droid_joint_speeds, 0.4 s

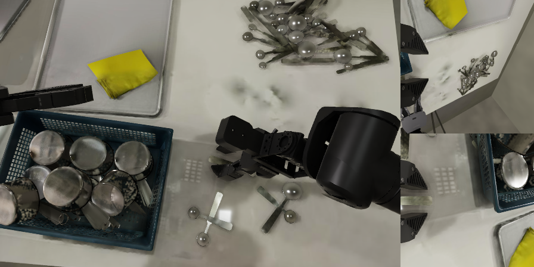R joints -44 -41 63 -123 -43 68 15, 360 8 20, 11 49 -86, 98 -21 0, 37. L joints 10 55 31 -111 98 74 -12, 412 273 207, 45 -75 -48, -35 -65 68, 39. Camera 154 39 782, 33 3 -95, 8 -100 0

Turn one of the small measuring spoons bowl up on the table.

[0.00, 0.00, 0.01, 0.01, 0.02, -0.02, 0.01, 0.65, 0.00, 0.00, 0.00, 0.00, 0.00, 0.00, 0.00, 0.65]
